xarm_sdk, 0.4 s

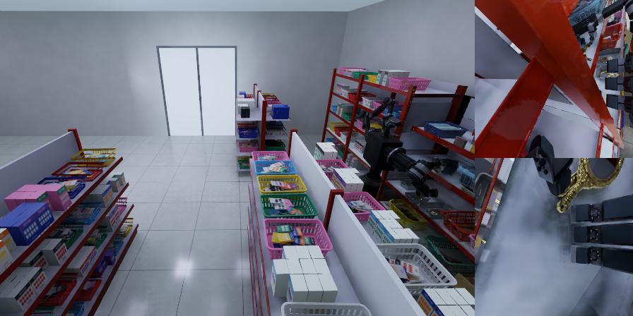R 528 -1 349, 0 0 -100, -96 27 0, 29, tips -111 -66 130, -100 -101 128, -76 -119 129, -53 -138 121. L 289 513 598, 94 1 -34, -9 -95 -30, 114, tips -112 41 144, -161 175 130, -136 196 130, -109 215 122. Camera -1216 -2143 1437, -9 90 -43, 100 10 0
right.set_servo_cartesian([527.7, -1.5, 349.3, 179.9, 0.0, -105.4])
right.set_gripper_position(217)
right.move_thumb(-111.0, -66.4, 129.8)
right.move_index(-99.7, -100.5, 128.3)
right.move_middle(-75.9, -118.8, 128.5)
right.move_ring(-53.3, -137.5, 121.3)
left.set_servo_cartesian([288.6, 513.2, 597.6, -138.9, -63.3, -43.4])
left.set_gripper_position(850)
left.move_thumb(-111.5, 41.4, 144.1)
left.move_index(-161.1, 174.6, 129.6)
left.move_middle(-135.6, 196.4, 129.5)
left.move_ring(-108.9, 215.0, 121.5)

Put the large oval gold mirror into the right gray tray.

right.set_servo_cartesian([526.7, -5.0, 349.8, 180.0, -0.1, -105.5])
right.set_gripper_position(209)
right.move_thumb(-111.0, -66.1, 130.0)
right.move_index(-99.3, -100.0, 128.1)
right.move_middle(-75.7, -118.6, 128.4)
right.move_ring(-52.8, -136.8, 121.0)
left.set_servo_cartesian([288.8, 513.3, 597.6, -138.9, -63.3, -43.4])
left.move_index(-160.6, 174.1, 129.9)
left.move_middle(-135.4, 196.1, 129.7)
left.move_ring(-108.6, 214.6, 121.7)
